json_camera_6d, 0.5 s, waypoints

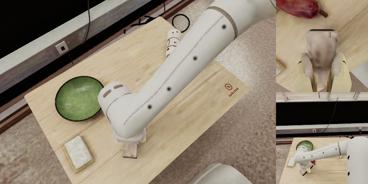R -23 167 626, 1 46 89, 100 7 -5, 64. Camera 699, -1 -46 -89
{"arm": {"position": [-0.023, 0.167, 0.626], "rotation": [0.087, -0.887, 0.454, 0.996, 0.074, -0.046], "gripper": 0.064}}

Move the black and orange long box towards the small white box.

{"arm": {"position": [-0.044, 0.206, 0.658], "rotation": [0.105, -0.883, 0.458, 0.994, 0.087, -0.059], "gripper": 0.086}}
